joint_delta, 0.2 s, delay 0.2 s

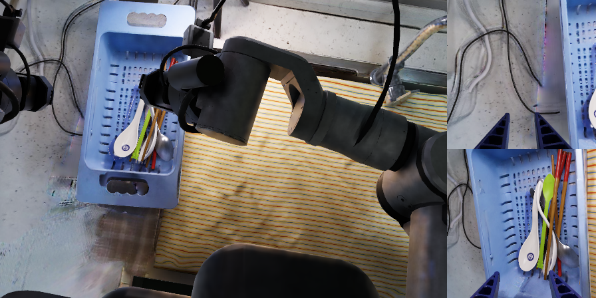R joints -88 -21 61 -86 -72 69 -5, 380 175 165, 21 46 -86, -1 -88 -47, 44. L joints -27 106 -32 -119 85 53 53, 368 392 152, 37 1 -93, 1 -100 0, 24. Camera 133 29 1056, 20 3 -98, 16 -99 0

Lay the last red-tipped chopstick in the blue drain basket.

done
